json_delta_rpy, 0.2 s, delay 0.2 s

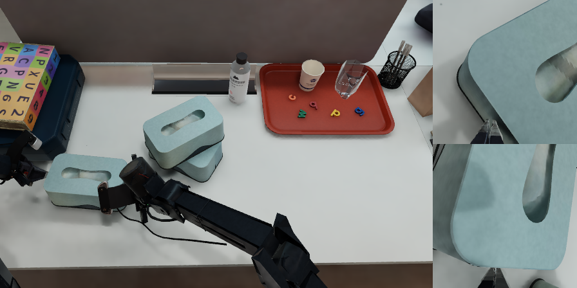R 391 211 67, 47 55 -68, 77 11 63, 0. L 419 430 76, 23 -57 -79, -64 -70 32, 0. Camera 16 4 851, 54 -2 -84, -1 -100 2

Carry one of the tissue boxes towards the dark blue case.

{"right": {"position": {"x": 4.5, "y": -8.4, "z": -8.8}, "rotation": {"roll": -1.6, "pitch": 0.3, "yaw": -1.3}}, "left": {"position": {"x": 0.3, "y": 7.9, "z": -8.5}, "rotation": {"roll": 1.2, "pitch": -0.1, "yaw": 0.5}}}
